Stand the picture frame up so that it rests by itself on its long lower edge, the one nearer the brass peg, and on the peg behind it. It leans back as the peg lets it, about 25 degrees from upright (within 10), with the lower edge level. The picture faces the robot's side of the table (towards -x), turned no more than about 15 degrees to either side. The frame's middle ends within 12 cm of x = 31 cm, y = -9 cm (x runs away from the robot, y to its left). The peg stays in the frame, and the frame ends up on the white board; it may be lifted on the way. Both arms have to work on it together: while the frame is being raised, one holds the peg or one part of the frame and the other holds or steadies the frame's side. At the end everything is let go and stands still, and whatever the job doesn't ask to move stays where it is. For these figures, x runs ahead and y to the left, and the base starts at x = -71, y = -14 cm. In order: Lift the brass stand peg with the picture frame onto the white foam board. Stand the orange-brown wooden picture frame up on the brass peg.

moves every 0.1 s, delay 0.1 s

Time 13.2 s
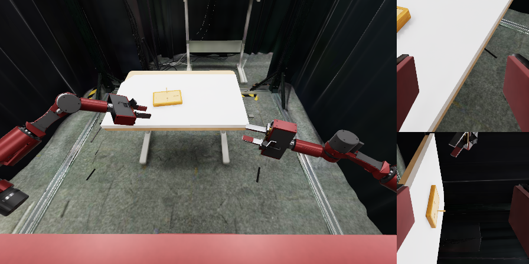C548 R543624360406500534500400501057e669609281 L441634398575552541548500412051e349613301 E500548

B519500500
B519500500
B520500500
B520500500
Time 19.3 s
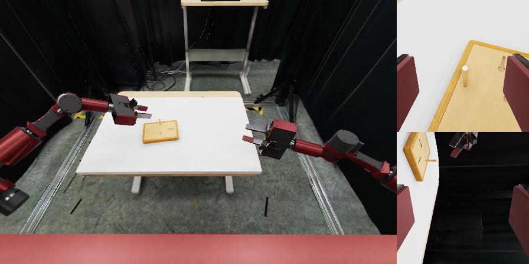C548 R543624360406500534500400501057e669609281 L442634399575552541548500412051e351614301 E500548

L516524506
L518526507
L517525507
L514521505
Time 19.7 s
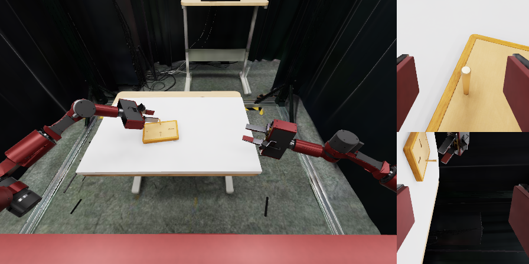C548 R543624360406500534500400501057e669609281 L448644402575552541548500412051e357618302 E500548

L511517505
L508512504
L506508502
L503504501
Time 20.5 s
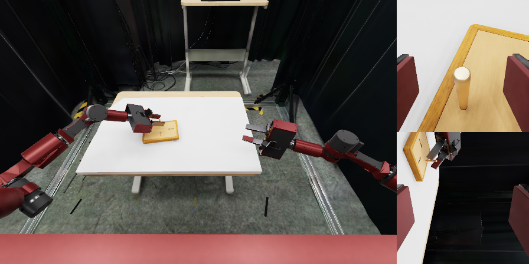C548 R543624360406500534500400501057e669609281 L453652404575552541548500412051e363621303 E500548

L498500499500499501460
L498500498500500500474
L497500498500500500486
L498500499500500500493
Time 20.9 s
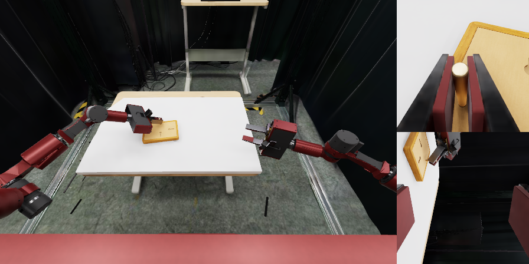C548 R543624360406500534500400501057e669609281 L452652403574553541548500413007e363621303 E500548

L499500500500500500494
L500500500500500500494
hold
hold
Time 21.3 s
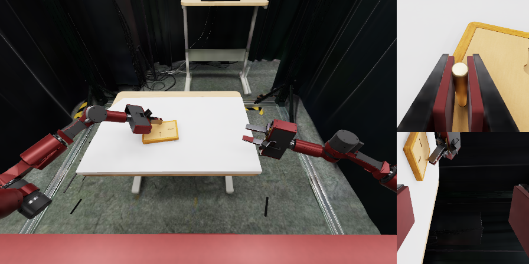C548 R543624360406500534500400501057e669609281 L452652403575552541548500412007e362621302 E500548

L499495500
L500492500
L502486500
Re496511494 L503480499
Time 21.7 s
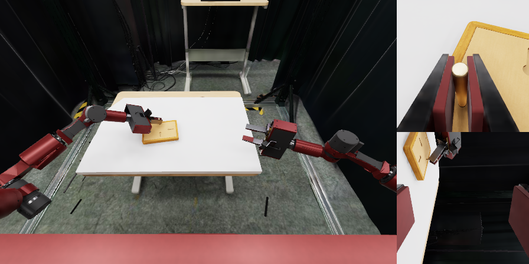C548 R543624360406500534500400501057e669610281 L452651402574553541548500412007e362621303 E500548

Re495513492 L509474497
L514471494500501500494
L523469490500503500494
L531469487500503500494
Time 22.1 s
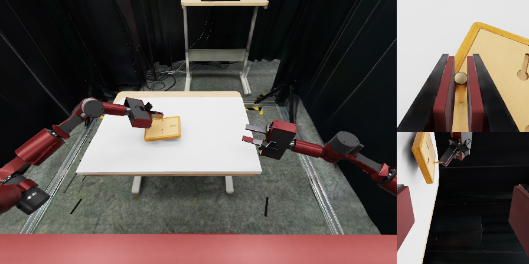C548 R542624359406500534500400501057e668612280 L455641401575553540548500412007e362618304 E500548

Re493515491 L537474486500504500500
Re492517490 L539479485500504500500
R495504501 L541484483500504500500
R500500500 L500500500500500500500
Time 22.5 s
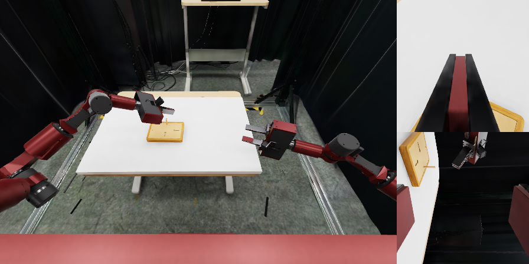C548 R542625359406500534500400501057e666616278 L473629394577553535542499409000e368616309 E500548

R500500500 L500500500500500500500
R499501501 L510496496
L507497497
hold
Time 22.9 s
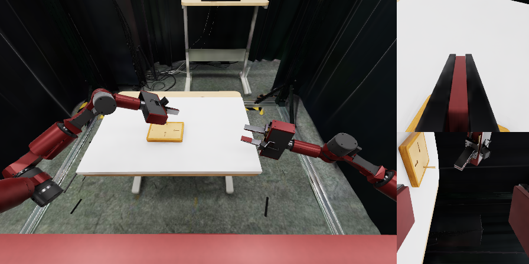C548 R541625359406500534500400501057e666616278 L476628392578552534541499409000e371617310 E500548

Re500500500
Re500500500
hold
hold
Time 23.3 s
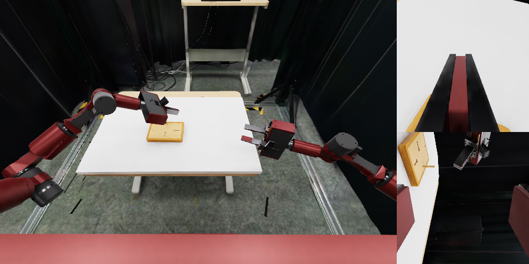C548 R541625360406500534500400501057e666616278 L476628392578553534541499409000e371617310 E500548

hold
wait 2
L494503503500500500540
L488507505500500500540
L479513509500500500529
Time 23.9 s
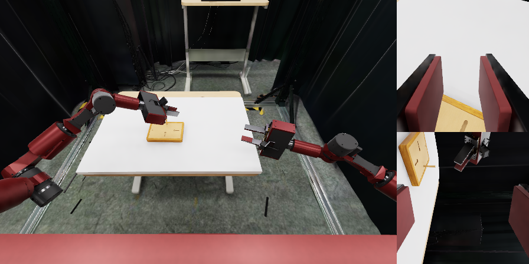C548 R542625360406500534500400501057e666616278 L474629393578553535541499409031e370616310 E500548

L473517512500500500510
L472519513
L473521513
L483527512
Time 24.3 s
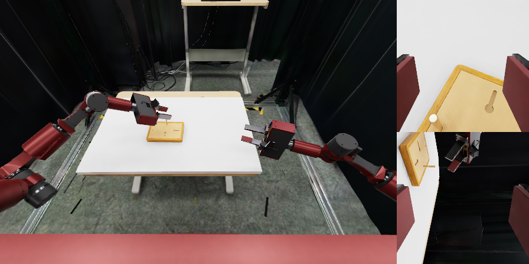C548 R542625360406500534500400501057e666616278 L463636399578553535541500409050e367617308 E500548

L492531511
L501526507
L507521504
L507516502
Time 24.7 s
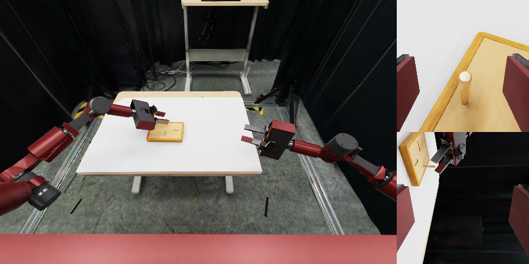C548 R542625360406500534500400501057e666616278 L460648403577553535541500409050e368619307 E500548

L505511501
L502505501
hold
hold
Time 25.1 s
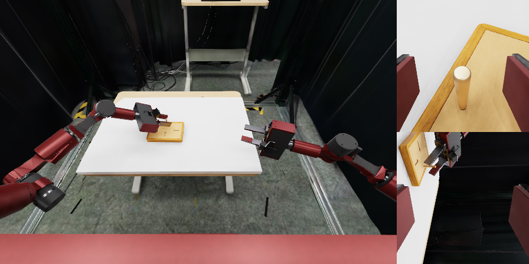C548 R542625360406500534500400501057e666616278 L461652403577553535541500409050e371621307 E500548

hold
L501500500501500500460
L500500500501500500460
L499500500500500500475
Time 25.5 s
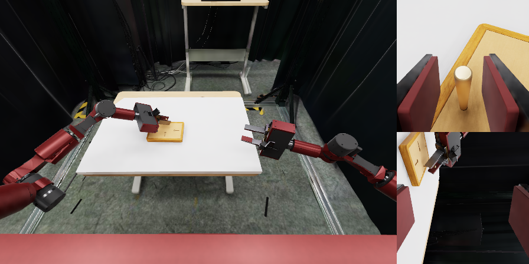C548 R542625360406500534500400501057e666616278 L461652403577553535541500409019e371621307 E500548

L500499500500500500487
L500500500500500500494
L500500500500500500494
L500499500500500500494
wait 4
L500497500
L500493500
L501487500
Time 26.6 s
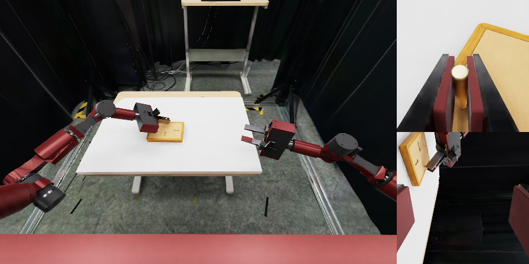C548 R542625360406500534500400501057e666616278 L461652403577553535541500409007e371621307 E500548

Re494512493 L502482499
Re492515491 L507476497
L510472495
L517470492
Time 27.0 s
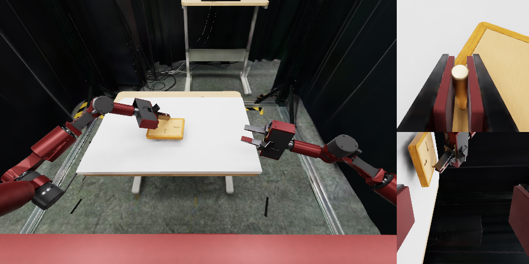C548 R541625359406500534500400501057e664619276 L463644402577553535541499409007e370619308 E500548

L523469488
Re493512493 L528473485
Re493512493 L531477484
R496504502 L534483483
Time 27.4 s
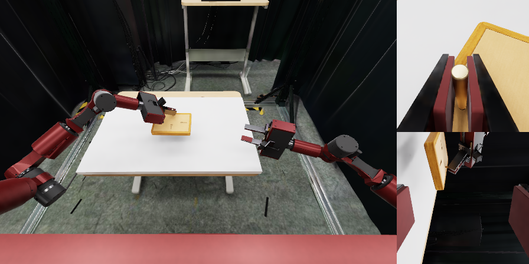C548 R541624359406500534500400501057e663621276 L473631397577553535542499409007e373618310 E500548

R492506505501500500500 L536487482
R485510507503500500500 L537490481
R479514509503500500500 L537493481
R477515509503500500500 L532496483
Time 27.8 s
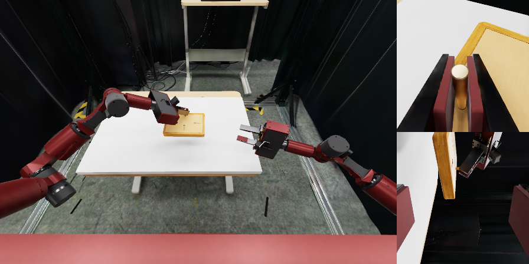C548 R538627362406499534500400498057e660624277 L487626390577553535542500409007e381619312 E500548

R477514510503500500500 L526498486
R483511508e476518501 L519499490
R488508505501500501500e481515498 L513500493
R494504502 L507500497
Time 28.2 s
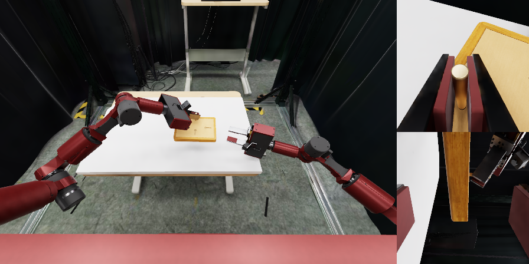C548 R528633366406498534500400493057e650630281 L499626383577553535541500409007e389622311 E500548

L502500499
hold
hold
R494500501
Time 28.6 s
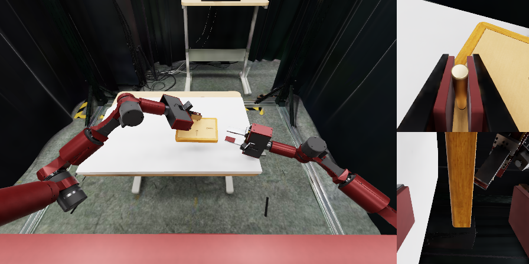C548 R527634366406497534500400493057e647631281 L500626383577553535541500409007e390622311 E500548

R487499502500501500500
R478498505
R472497507500501500500
R475497507
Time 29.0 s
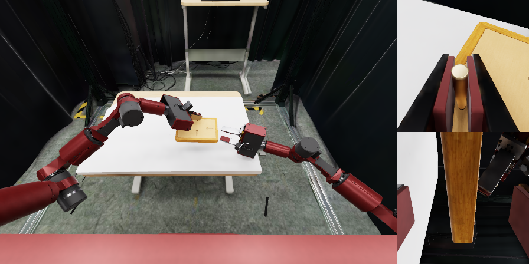C548 R520634367406497535500400493057e644632284 L500626383577553535541500409007e390622311 E500548

R480498507
R486499506e484507503
R490499503e486508499
R495499501
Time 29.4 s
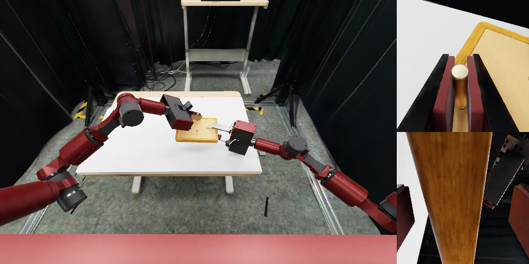C548 R512633370406498535500400493057e637633288 L500626383577553535541499409007e390622311 E500548

hold
hold
hold
R500500501500500500460
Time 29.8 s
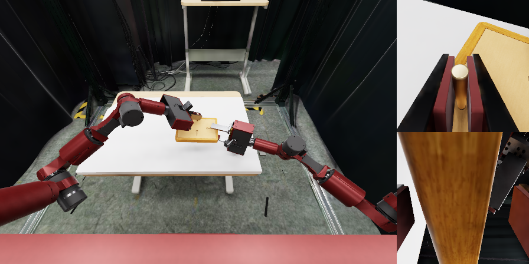C548 R511633370406498535500400493057e636633288 L500626383577553535541499409007e390622311 E500548

R500500501500500500460
R500500500500500500484
R500500500500500500494
R500500500500500500494
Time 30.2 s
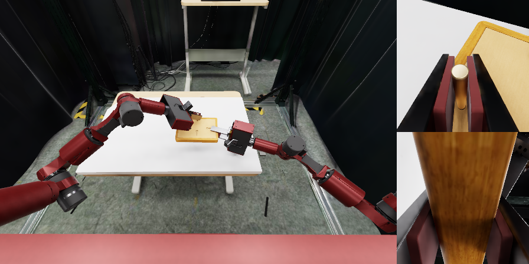C548 R512633370406498535500400493021e636634288 L500626383577553535541499409007e390622311 E500548

R500500500500500500495
R500499500500500500505
hold
hold
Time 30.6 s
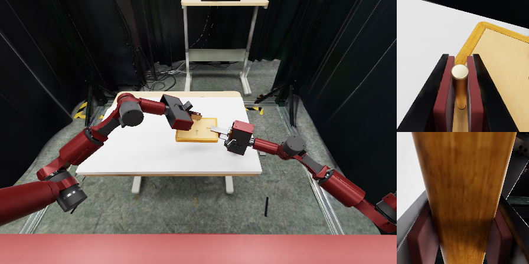C548 R512634370406498535500400493021e636634288 L500626382577553534541499409007e390622311 E500548

hold
L500499500500499500540
L500499500500499500540
L500500500500500500530
L500500500500500500511
hold
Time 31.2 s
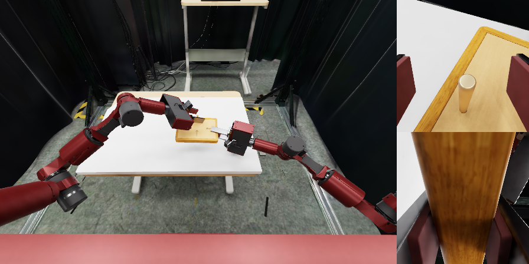C548 R512634370406498535500400493021e636634287 L500625383577553535542500409056e390622311 E500548

hold
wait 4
L493497498505501501500
L487495495509503501500
L478493492514505501500
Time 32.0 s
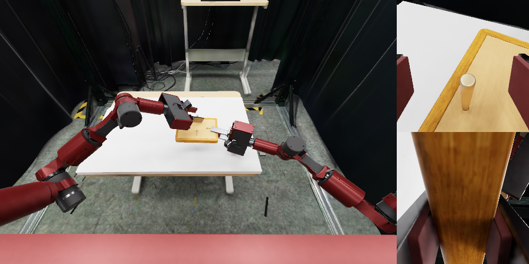C548 R512634370406498535500400493021e636634287 L499623382578551537540505409057e387623310 E500548

L471491490518506502500
L464489488523507503500
L459487486527508504500
L461492486527508504500
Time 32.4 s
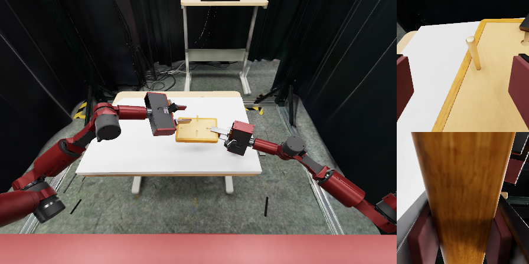C548 R512634370406498535500400493021e636634287 L485618378580540544530535411057e372625303 E500548

L466496486527508503500
L473502487528508503500
L478507488527508503500
L484512489527508503500
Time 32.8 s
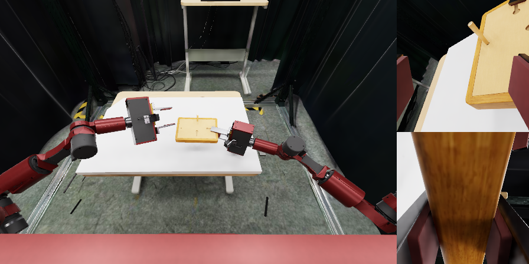C548 R512634370406498535500400493021e636634287 L472616372585524548518572433057e352625292 E500548

L488516490527508503500
L493520491527508503500
L496523492527509504500
L497524492527509504500
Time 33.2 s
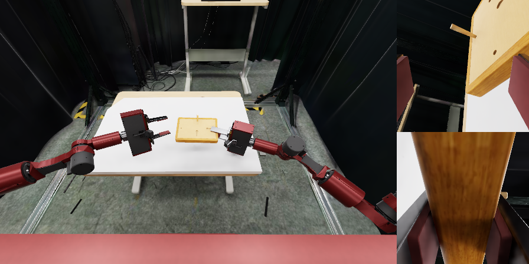C548 R512634370406498535500400493021e636634287 L469624367590508543507594467057e339617289 E500548

L497522493528509504500
L500519492523507503500
L501514494516505502500
L500507497508503501500
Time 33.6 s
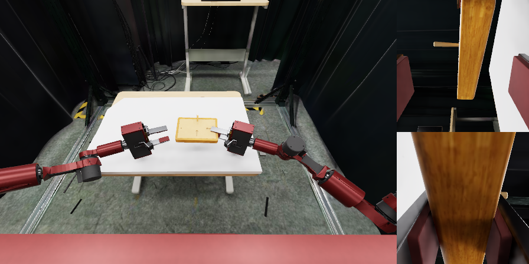C548 R512634370406498535500400493021e636634287 L467633365594498534501600503057e338614291 E500548

hold
Le501504497
Le501504497
hold
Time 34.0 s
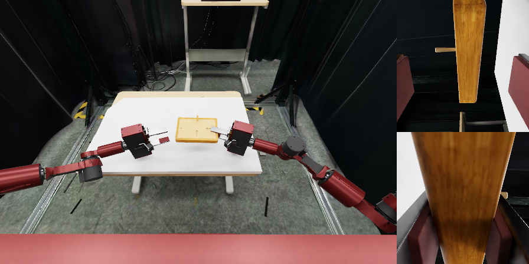C548 R512634370406498535500400493021e636634287 L467633364595497532501600508057e339615291 E500548

hold
hold
hold
hold
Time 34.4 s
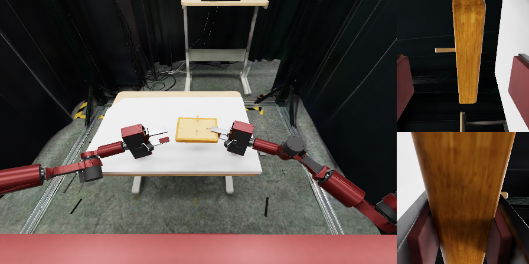C548 R512634370406498535500400493021e636634287 L468633364595497532501600508057e339615291 E500548

hold
L507501503
L514502505
L523502508e522518503
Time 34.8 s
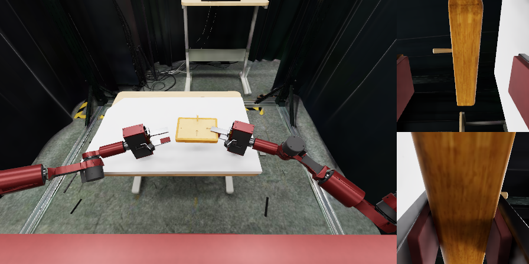C548 R512634370406498535500400493021e636634287 L469634365595497532501600508057e341616292 E500548

L530502510e529522504
L527500508
L522499506
L515499505
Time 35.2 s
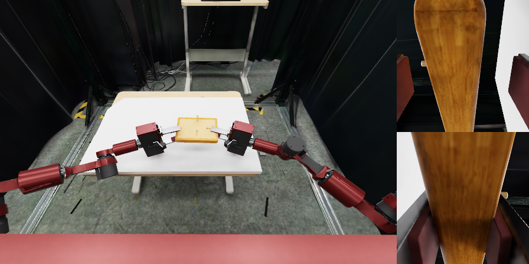C548 R512634370406498535500400493021e636634287 L480635368595497532501600508057e351623294 E500548

L511499504e513510499
L505500502e508509496
hold
hold
